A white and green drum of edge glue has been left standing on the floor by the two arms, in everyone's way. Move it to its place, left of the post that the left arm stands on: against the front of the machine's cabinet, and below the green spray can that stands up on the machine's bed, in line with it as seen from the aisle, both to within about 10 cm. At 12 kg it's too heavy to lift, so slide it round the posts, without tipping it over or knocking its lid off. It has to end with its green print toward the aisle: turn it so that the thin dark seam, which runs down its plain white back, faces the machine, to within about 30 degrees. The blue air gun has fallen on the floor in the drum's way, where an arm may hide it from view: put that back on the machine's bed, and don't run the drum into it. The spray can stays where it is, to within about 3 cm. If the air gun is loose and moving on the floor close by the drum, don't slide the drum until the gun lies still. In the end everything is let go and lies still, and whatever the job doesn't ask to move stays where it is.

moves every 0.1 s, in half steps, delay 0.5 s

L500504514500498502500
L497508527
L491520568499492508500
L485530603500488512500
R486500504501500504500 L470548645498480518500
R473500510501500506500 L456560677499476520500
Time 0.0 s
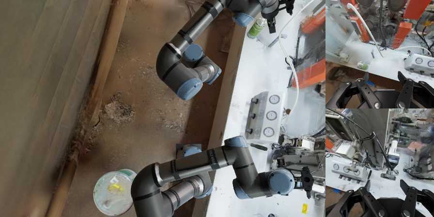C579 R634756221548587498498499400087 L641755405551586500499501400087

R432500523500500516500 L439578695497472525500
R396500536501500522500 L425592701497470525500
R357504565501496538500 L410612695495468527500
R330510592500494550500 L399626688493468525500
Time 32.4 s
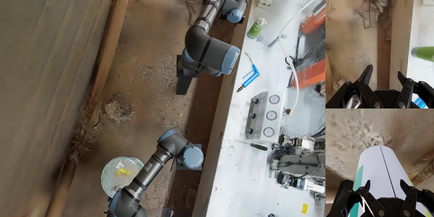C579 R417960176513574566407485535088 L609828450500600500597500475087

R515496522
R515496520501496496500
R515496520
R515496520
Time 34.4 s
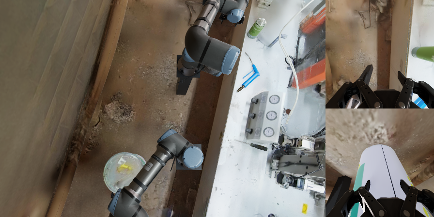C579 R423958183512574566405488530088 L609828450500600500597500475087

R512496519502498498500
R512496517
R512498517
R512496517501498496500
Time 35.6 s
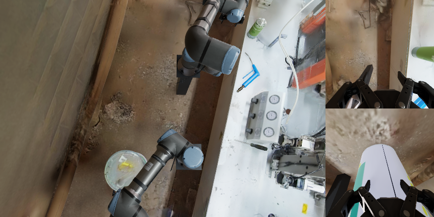C579 R426957186511574566404490527088 L609828450500600500597500475087

R510496515
R510496515
R508498515
R508498513
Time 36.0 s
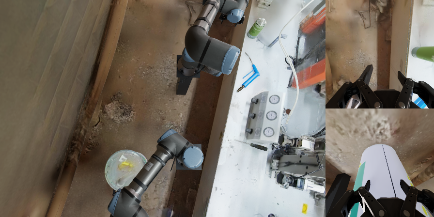C579 R426957187511574566404490527088 L609828450500600500597500475087

R507498511
R506498511
R505498509
R505498509
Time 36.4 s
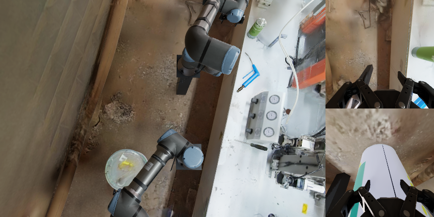C579 R427957188511574566404491526088 L609828450500600500597500475087

R505498509
R505498509
R505498509
R505498509
R505498509
R505498509
R505498509
R505498509
R507498511502498498500
R508498513
R508498515
R508498515
R508496517
R510496519501498496500
R511494521
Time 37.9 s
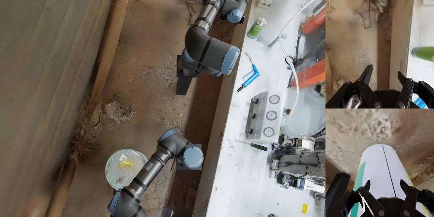C579 R427956188511574566404491526088 L609828450500600500597500475087

R511494523
R511494525501498496500
R513494525
R513494525
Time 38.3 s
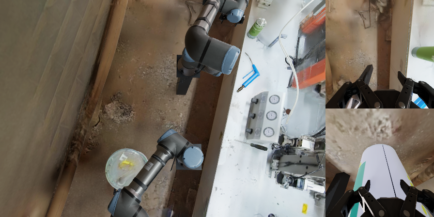C579 R427956189510574566404491525088 L609828450500600500597500475087

R514494526502496498500
R514494526
R514494526
R514494526
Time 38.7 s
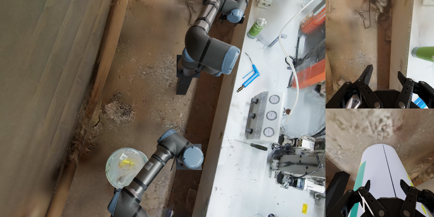C579 R428956190511574566403492525088 L609828450500600500597500475087

R514494526502496498500
R513494525
R514494526
R511494525501496496500
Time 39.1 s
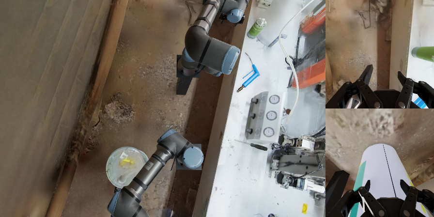C579 R429955192510574566403492523088 L609828450500600500597500475087

R511494525
R512494527
R512494527
R512494527
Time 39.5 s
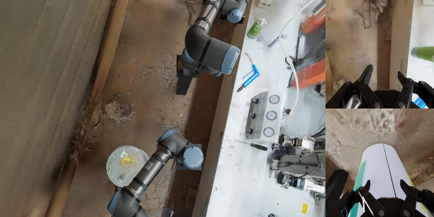C579 R430955194510574566403493522088 L609828450500600500597500475087

R512494527502498498500
R514494526
R514494526501496496500
R514494526
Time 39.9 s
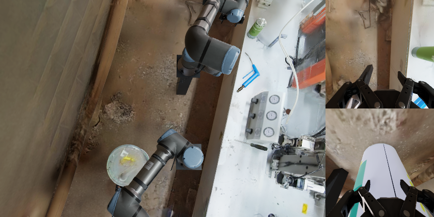C579 R431954196509574566402494521088 L609828450500600500597500475087

R514494526
R514494526
R512494527
R512494527504498498500
